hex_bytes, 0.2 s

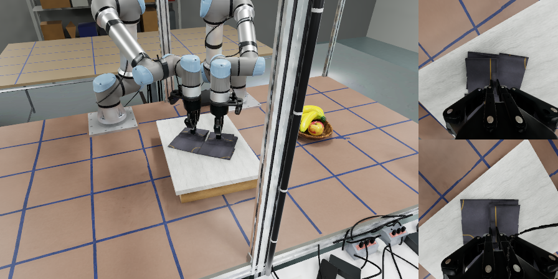R -72 677 1090, 0 100 0, 33 0 94, 12. L 39 678 1048, 0 100 1, -16 1 -99, 11. Camera 815, 0 55 83, 100 0 0

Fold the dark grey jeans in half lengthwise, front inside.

8497E367F80E7FE75CFF27FC7E96827FD80185DFFF
